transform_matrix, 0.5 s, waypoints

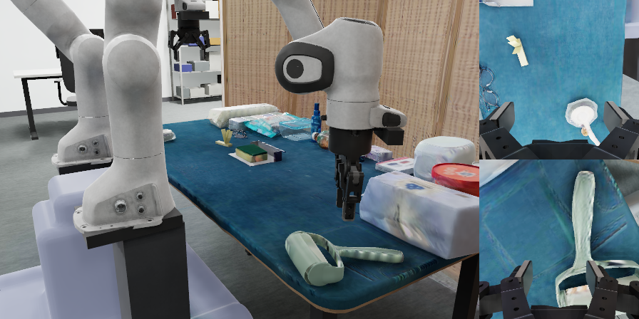R 289 -595 95, 0 -1 -100, -53 -85 1, 52. L 335 250 319, -1 0 -100, -100 3 1, 85. Camera -219 -1110 411, 46 84 -30, 87 -48 -1
right matrix: 0.845 -0.534 -0.004 0.289 -0.534 -0.845 -0.007 -0.595 0.000 0.008 -1.000 0.095; gripper: 0.052
left matrix: -0.027 -1.000 -0.005 0.335 -1.000 0.027 0.004 0.250 -0.004 0.006 -1.000 0.319; gripper: 0.085

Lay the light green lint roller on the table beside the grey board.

right matrix: 0.870 -0.493 -0.006 0.282 -0.493 -0.870 -0.002 -0.631 -0.004 0.005 -1.000 0.066
